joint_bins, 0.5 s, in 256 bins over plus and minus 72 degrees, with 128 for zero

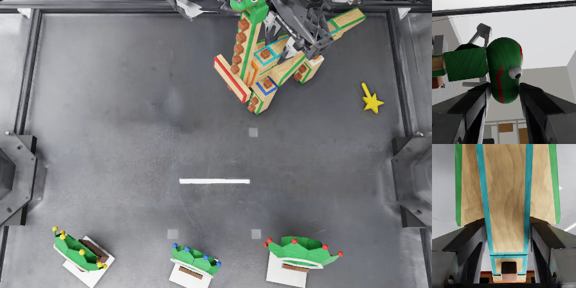R joints -43 11 9 20 67 95, 229 -118 141, -20 27 -94, -82 -58 0, 31. L joints 42 16 -2 -95 78 18, 172 -27 371, -58 -82 4, -2 7 100, 24. Camera -156 -1 806, 29 0 -96, 0 -100 0

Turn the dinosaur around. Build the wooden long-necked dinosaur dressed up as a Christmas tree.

128 128 128 128 128 128 0 128 128 128 128 128 128 0
